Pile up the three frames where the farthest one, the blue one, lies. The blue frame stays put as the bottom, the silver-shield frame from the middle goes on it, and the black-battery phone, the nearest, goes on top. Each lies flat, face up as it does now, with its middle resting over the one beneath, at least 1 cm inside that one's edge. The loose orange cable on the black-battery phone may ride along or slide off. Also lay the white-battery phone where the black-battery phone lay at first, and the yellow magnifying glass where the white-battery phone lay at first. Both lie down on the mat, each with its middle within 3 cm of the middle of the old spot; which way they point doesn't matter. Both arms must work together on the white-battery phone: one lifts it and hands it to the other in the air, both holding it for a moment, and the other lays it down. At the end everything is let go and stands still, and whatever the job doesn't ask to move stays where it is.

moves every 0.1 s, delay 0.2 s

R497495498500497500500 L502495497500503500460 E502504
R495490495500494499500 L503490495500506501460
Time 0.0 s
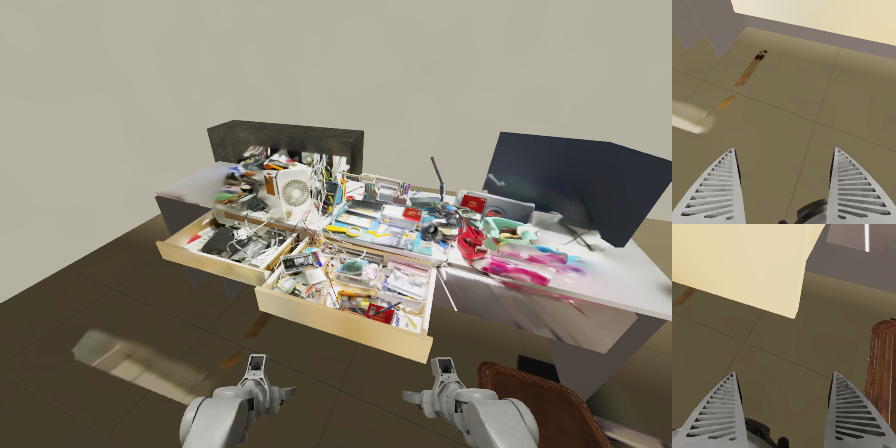C532 R558713347500586551600499501119e549608229 L449712348500585553600501500119e434608229 E500533

R494490490500492499500 L504489492500508501471
R496491489500492499500 L503489492500508501500
R497491489500493499500 L502489491500507501500
R496490490500493498500 L503489492501507501500
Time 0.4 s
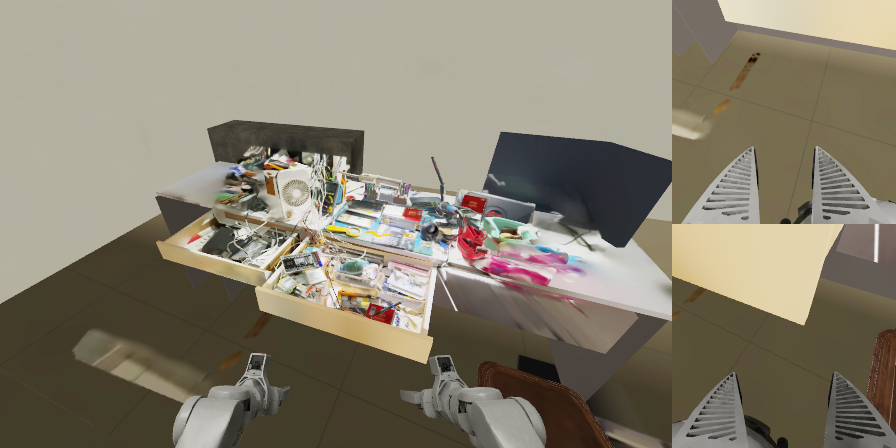C532 R555708346496585552599499511119e552608226 L451708346504585553600501490070e430608227 E500533

R495490489499492498500 L503489491501508501500
R496490490499492499500 L503489491500508502500
R497490490500492499500 L503489492500508502500
R496491490500493499500 L503489493500508501500
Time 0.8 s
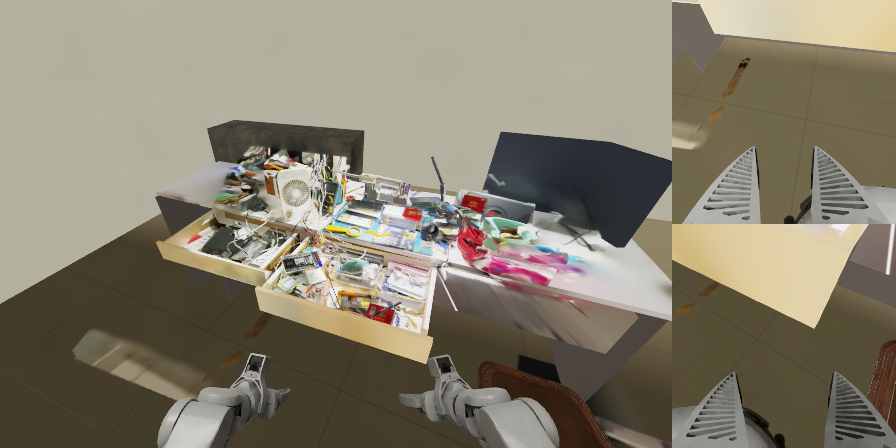C532 R553704344492585551598498519119e557608223 L452704344508584553598502482070e425606225 E500533

R495491490500493498500 L502489492500508501500
R495490491500492498500 L504489492500508501500
R495490491500492499500 L505489492500508501500
R496490491500492499500 L504489493500508501500
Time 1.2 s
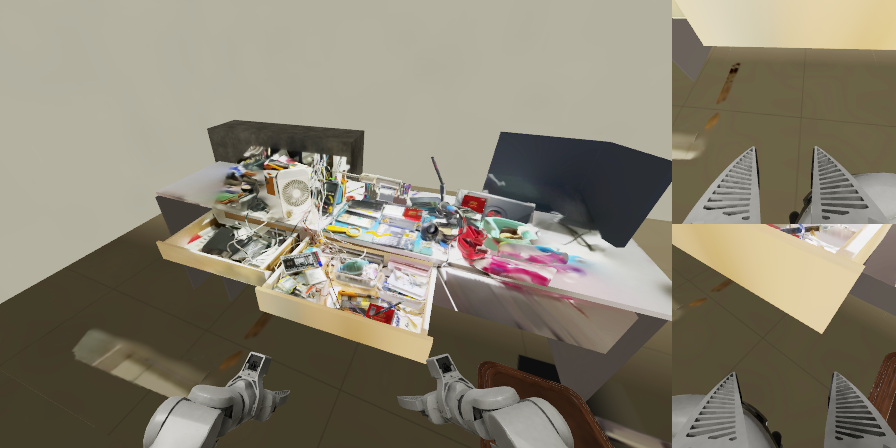C532 R550698341487585551595496531119e564607220 L453698341513584553595504470070e418604224 E500533

R495491491499493499500 L504490493500507501500
R495491492499493499500 L505489493500507501500
R494490493500492499500 L506488493500508501500
R494489494500492499500 L505488494500509501500
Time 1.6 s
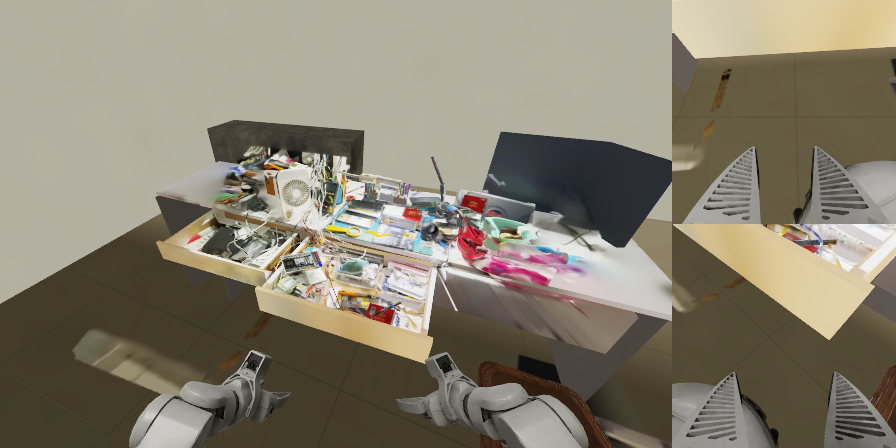C532 R548694339483585550591495540119e570606219 L454694339517584552592505461070e412601224 E500533

R494489492500492499500 L505488494500509501500
R495490493500493499500 L504490494500507501500
R494491493500493499500 L505490495500507500500
R493490494499492499500 L506489494500508500500
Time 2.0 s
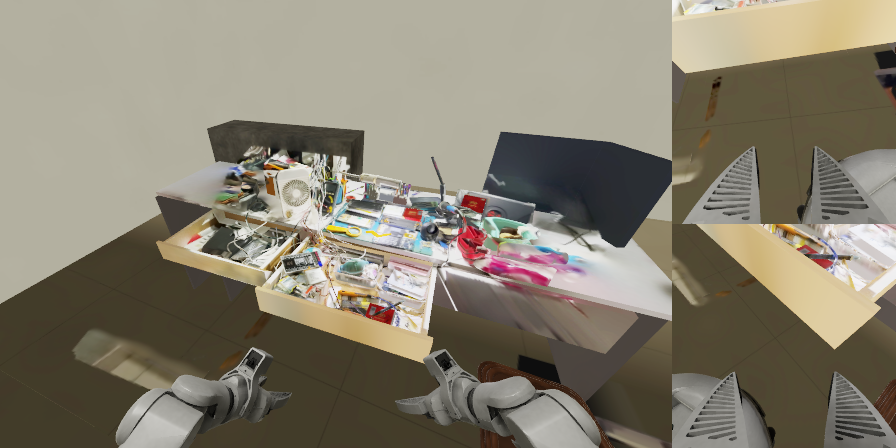C532 R546688338479584549587493549119e576605219 L455689337521584550587507451070e406598225 E500533

R492489494499491499500 L505487496500509501500
R493487498500492499500 L506487497500509501500
R495489498501493499500 L505489498501507501500
R494489499501493499500 L504489499501507501500
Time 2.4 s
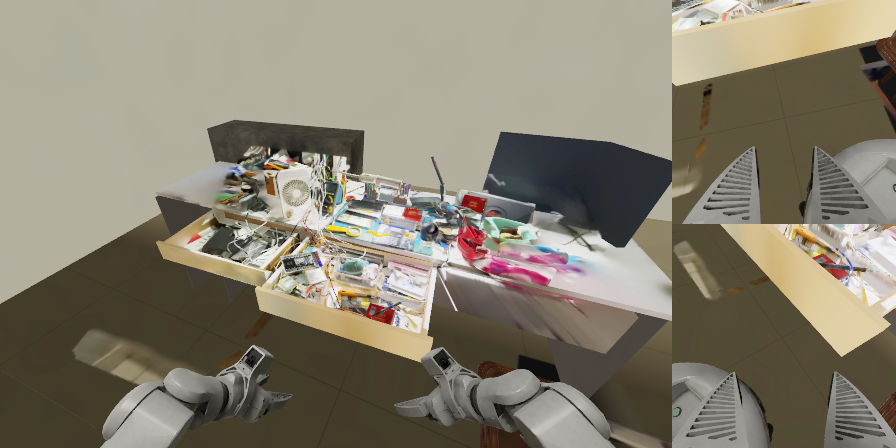C532 R544685336475585546581493558119e582604220 L457685335526584547582507443070e402595226 E500533

R492487499500492500500 L506488498500508500500
R492485501500492500500 L506486499500509500500
R494486501501492499500 L506485501501509501500
R494489500501493499500 L504487502501507501500
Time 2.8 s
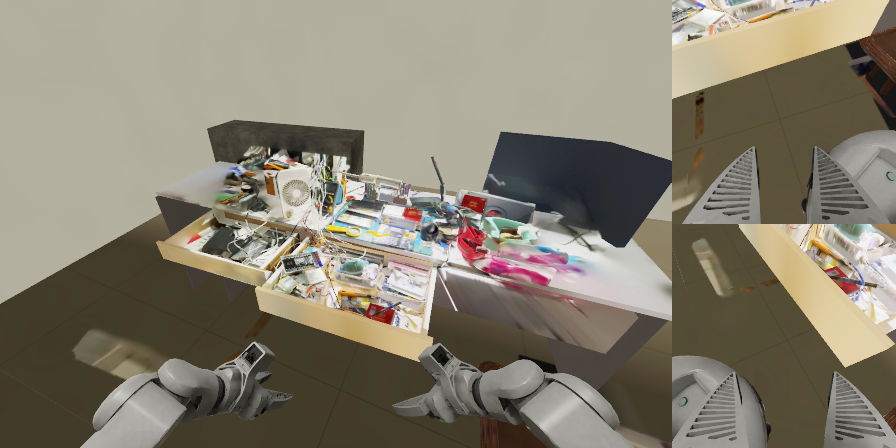C532 R541680336470585544574492567119e588602222 L458680334531584544575508434070e396590229 E500533

R493489501501493499500 L505488501501507501500
R491486502501492500500 L506487502501508501500
R492485503501491500500 L507486502501508500500
R492485504501491499500 L506485503501508500500
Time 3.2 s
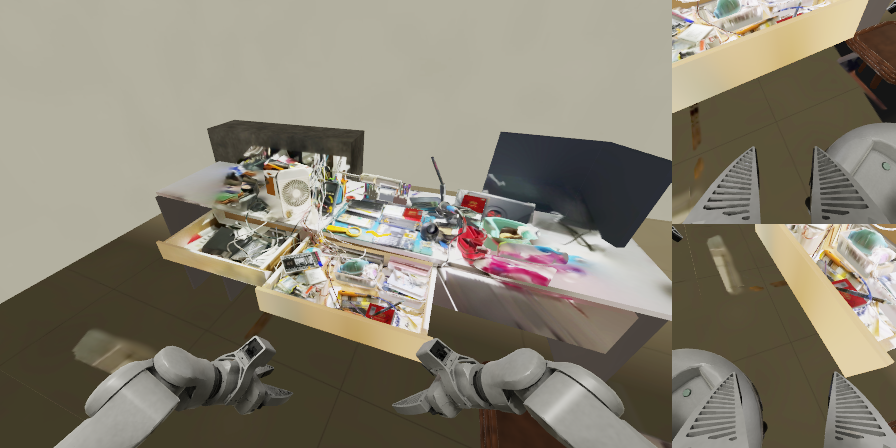C532 R539675335467585541567490573119e593600226 L459676334533584542567510427070e392586233 E500533

R493487504501493499500 L504487502501507501500
R494487504501494500500 L504487504501507501500
R494487503500493500500 L506487503501508500500
R492486504500491499500 L505485505501509501500
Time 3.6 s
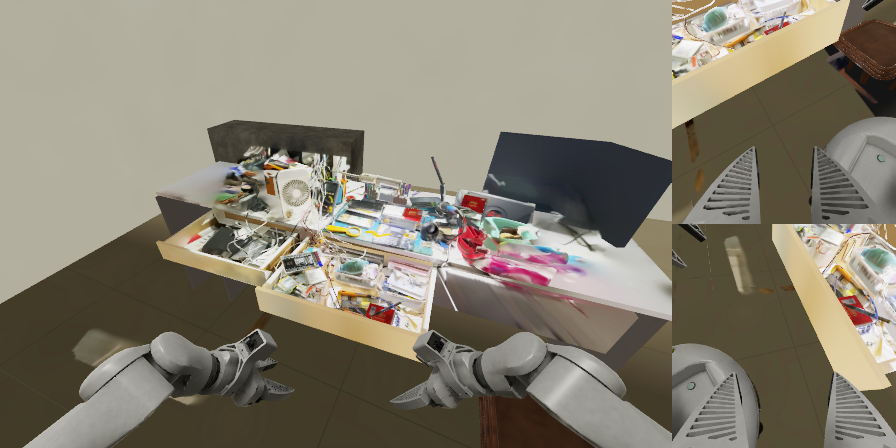C532 R536671336464585539560489579119e597598231 L460672335536584539561511421070e389583236 E500533

R492485507501491499500 L504486504500509501500
R494486507502493500500 L504487505501507501500
R494486506501493500500 L504488506501507501500
R492487505501492499500 L505488504500508501500
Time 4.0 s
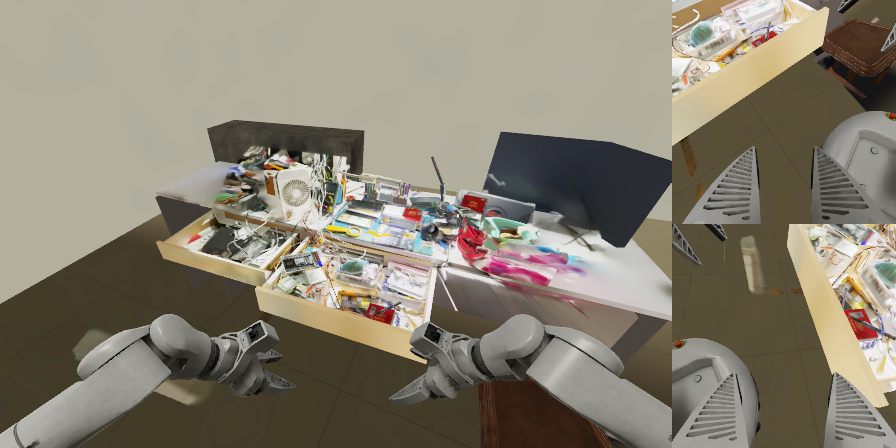C532 R534666337461585535551489585119e601596237 L462667336540585536552511415070e386579242 E500533

R493485508501492499500 L504486507501508501500
R494485509501492499500 L503487507501507501500
R495486509501493500500 L503488506501507500500
R494486509502493500500 L503488506501507500500
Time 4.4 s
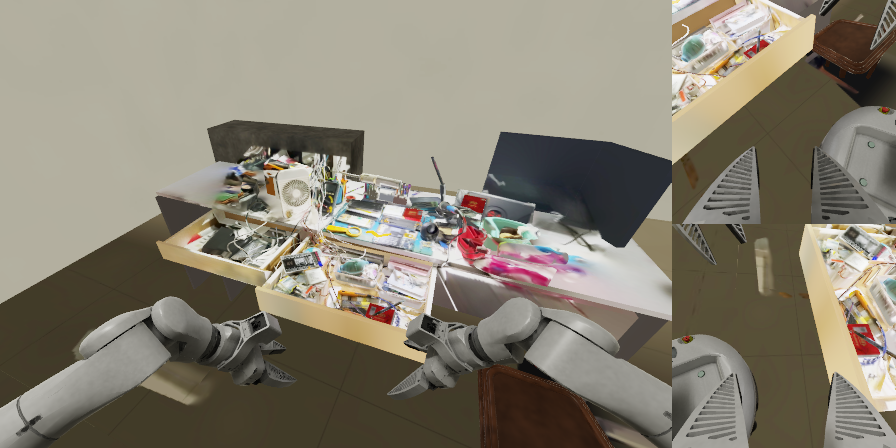C532 R531662339458586531542488590119e604593243 L464662337542585532543513410070e384575247 E500533

R493487507501493499500 L503488506500507501500
R494486508501492499500 L504488507500508501500
R496484511502493499500 L503486510501508501500
R495485511502493499500 L502486509501507501500
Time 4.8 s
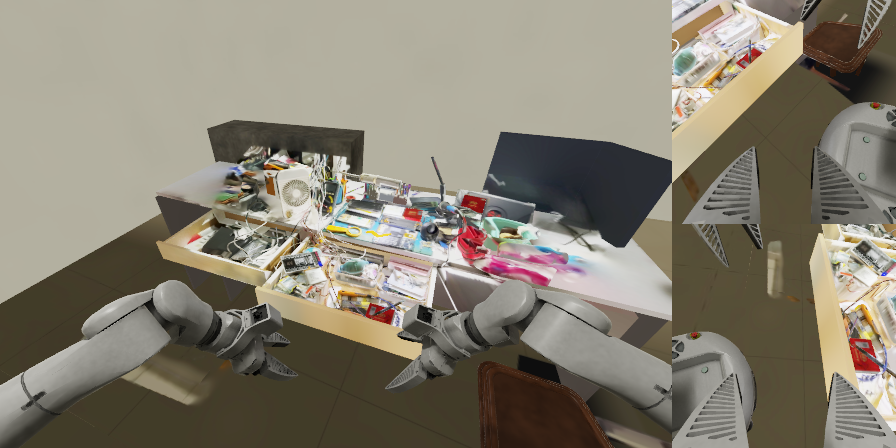C532 R528657341456586527532487594119e606591249 L465658339545585528533513407070e382571251 E500533

R495486510501493499500 L502486509501507501500
R496486512502493499500 L503487509501507501500
R496485513502493499500 L502487510501507501500
R495486512501492499500 L502487511501507501500
